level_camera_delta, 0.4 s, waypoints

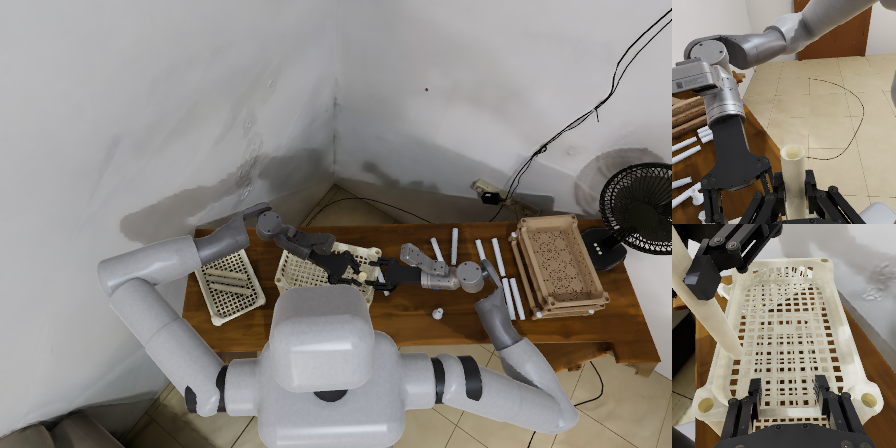R 108 1028 386, -91 38 19, 21 0 98, 48. L 69 934 336, 86 28 -42, -45 5 -89, 16. Camera 1246, 1 89 46, 100 -1 0

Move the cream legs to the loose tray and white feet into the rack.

R500500500500500500499 L373515615535480555484
